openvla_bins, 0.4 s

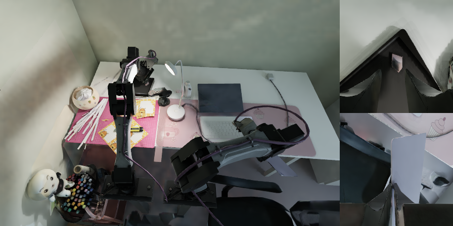R 362 158 732, 20 14 97, 80 -60 -8, 3. L -147 -206 1101, 36 -3 93, 70 67 -25, 32. Camera 856, 1 -56 -83

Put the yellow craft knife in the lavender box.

128 128 128 128 128 128 0 122 151 105 128 109 74 97
